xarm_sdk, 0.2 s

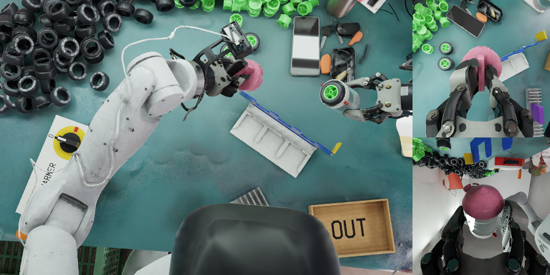R 459 -255 213, 0 90 -44, -100 0 0, 60. L 496 -22 228, 33 -68 -66, -83 -54 14, 9. Camera 167 31 1299, 17 1 -99, 7 -100 0
right.set_servo_cartesian([458.9, -255.2, 212.8, -179.4, 63.7, -89.5])
right.set_gripper_position(421)
left.set_servo_cartesian([496.4, -22.3, 228.0, 168.2, -47.9, -48.4])
left.set_gripper_position(67)

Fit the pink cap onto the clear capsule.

right.set_servo_cartesian([459.4, -255.0, 213.3, -179.2, 63.7, -89.3])
right.set_gripper_position(134)
left.set_servo_cartesian([486.8, -50.8, 246.5, 170.2, -51.2, -59.0])
left.set_gripper_position(0)
